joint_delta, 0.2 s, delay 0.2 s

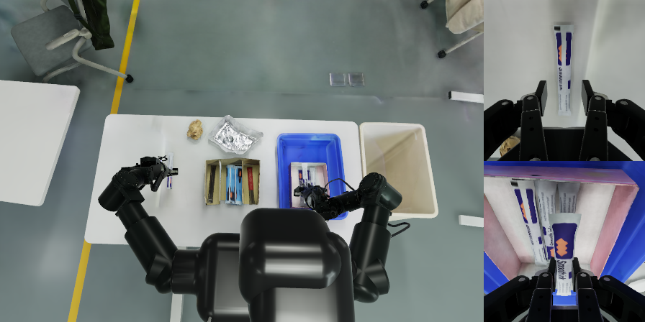R joints 70 -19 -44 94 -48 -30 -36, 328 -203 85, 51 3 -86, -6 100 0, 20. L joints -66 35 34 -60 45 -21 5, 359 391 73, 17 1 -98, -7 100 0, 42. Camera 34 57 1351, 30 1 -95, 4 -100 0

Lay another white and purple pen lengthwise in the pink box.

R419559497365518511555480 L593400497668505498438499
